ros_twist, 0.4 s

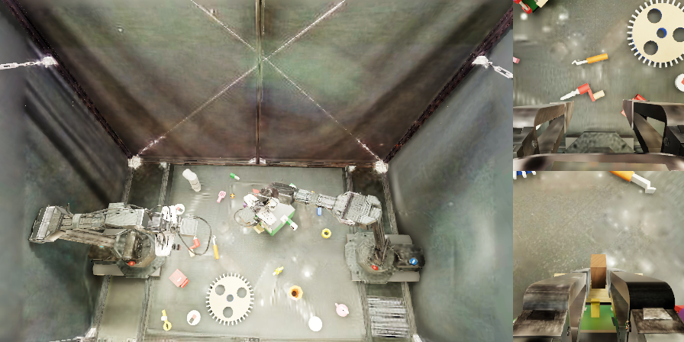R 112 22 88, -36 36 -86, 71 71 0, 14. L 4 254 273, 1 -29 -96, -100 -1 0, 51. Camera -223 0 1250, 44 0 -90, 2 -100 1

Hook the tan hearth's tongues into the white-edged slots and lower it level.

right_twist: {linear: {x: 0.003, y: -0.007, z: -0.008}, angular: {x: -0.05, y: -0.04, z: 0.01}}
right_gripper: {position: 0.000}
left_twist: {linear: {x: 0.000, y: 0.000, z: 0.000}, angular: {x: 0.00, y: 0.00, z: 0.00}}
left_gripper: {position: 0.050}
